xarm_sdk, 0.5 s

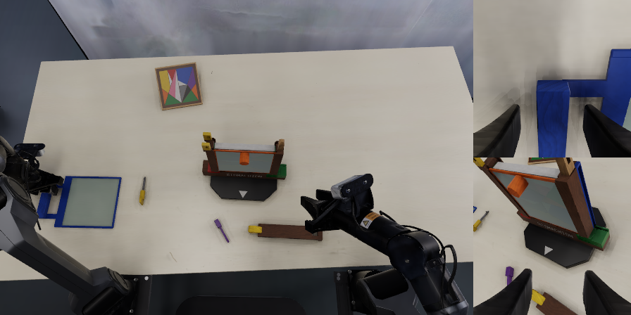R 181 -156 224, 56 53 -64, 40 -84 -36, 37. L 281 547 19, -11 -1 -99, -6 -100 1, 46. Camera 7 6 907, 37 0 -93, -3 -100 -1
right.set_servo_cartesian([180.6, -156.1, 224.3, -150.7, -43.2, 4.3])
right.set_gripper_position(317)
left.set_servo_cartesian([281.0, 547.0, 18.6, 179.2, 6.3, -3.6])
left.set_gripper_position(390)

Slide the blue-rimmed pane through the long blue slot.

right.set_gripper_position(328)
left.set_servo_cartesian([280.2, 546.6, 29.7, 179.4, 6.4, -3.1])
left.set_gripper_position(0)
